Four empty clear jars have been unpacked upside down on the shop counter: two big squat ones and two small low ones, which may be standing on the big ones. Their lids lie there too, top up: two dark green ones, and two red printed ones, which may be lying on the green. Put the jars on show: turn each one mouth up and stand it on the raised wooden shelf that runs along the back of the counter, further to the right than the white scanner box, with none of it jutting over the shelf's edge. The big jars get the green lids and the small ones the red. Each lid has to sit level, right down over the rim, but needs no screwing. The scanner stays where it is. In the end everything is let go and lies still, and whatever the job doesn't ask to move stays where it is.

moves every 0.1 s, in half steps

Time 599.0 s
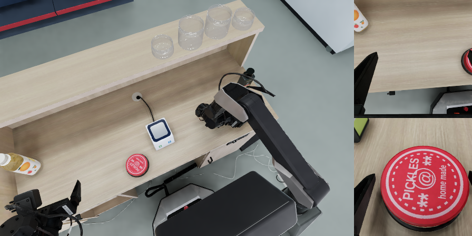C566 R579703354579538548551501414105 L415646262471558576593499536105

R505500498499500497460
R503500499501500498460
R503502499500502500460
R503502499498502499460
R503502499498500499460
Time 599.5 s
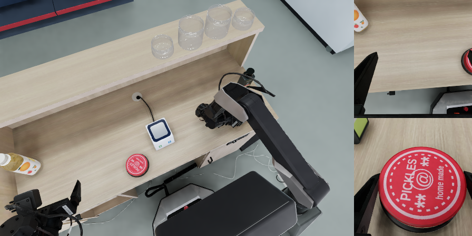C566 R580702354580537548551500414092 L415646262471558576593499536105

hold
hold
R503488499
R503476499
R501460503495502504490
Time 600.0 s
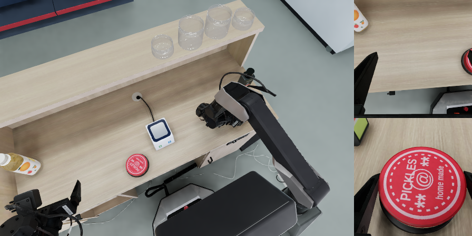C566 R580701354580537548551500414092 L415646262471558576593499536105

R501448507493502510490
R498446517485500520490
R500450522482498527490
R495450531484494530490
R494452533484490532490
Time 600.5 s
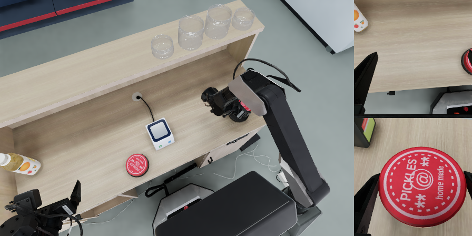C566 R579691357569559541555494417092 L415646262471558576593499536105

R491448540487482534490
R491442547492478532490
R492432550499474529490
R491426552500470527490
R492420554504468522490
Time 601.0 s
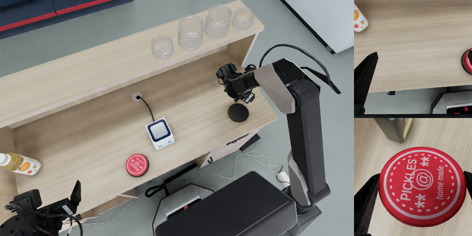C566 R577681367544577547572500431092 L415646262471558576593499536105

R492416559510468521490
R490418560514466516490
R491416561516464513490
R491414561518464509490
R493410562520464508490
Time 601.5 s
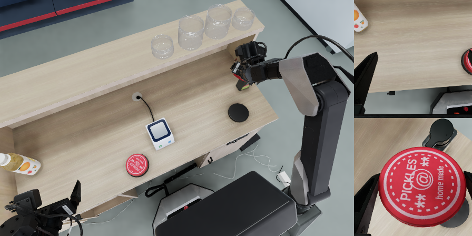C566 R574662381515576563591515461092 L415646262471558576593499536105

R492408559524464506490
R495408554526466502490
R493412553526468498490
R492414554527468496490
R492418554527468496490
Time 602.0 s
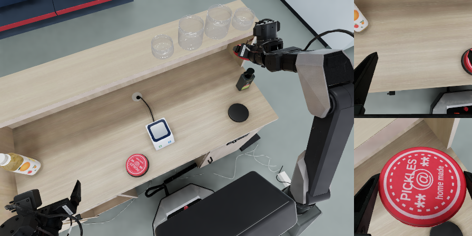C566 R572645393495564576598518491092 L415646262471558576593499536105

R493422553528470494490
R494424551530470490490
R494426546531470489490
R498434539528474490490
R501438537526476489490
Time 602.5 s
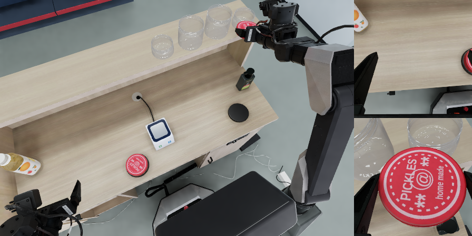C566 R570626404476545586597507523092 L415646262471558576593499536105

R503458529521484490490
R507478522514490494490
R503494515509492496490
R504496513506496496490
R503500511
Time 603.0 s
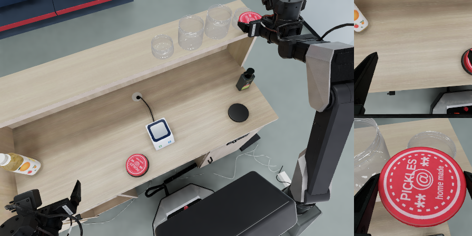C566 R571622409472538588595500530092 L415646262471558576593499536105

R504504509
R504504506
hold
R497496501
R497496501
